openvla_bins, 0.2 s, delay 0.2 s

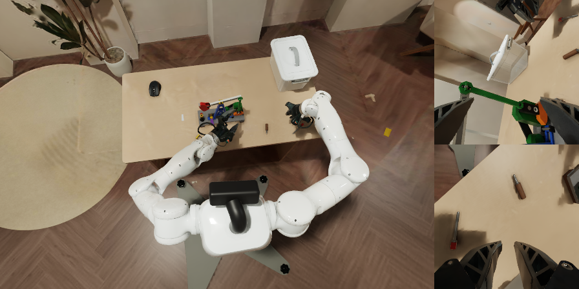R 384 -150 1262, -19 8 98, -80 -59 -11, 24. L 89 -136 1219, 66 -64 40, 22 67 70, 85. Camera 1280, 0 -33 -94

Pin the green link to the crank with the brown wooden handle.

137 124 121 127 123 142 72 133 131 131 136 121 139 210
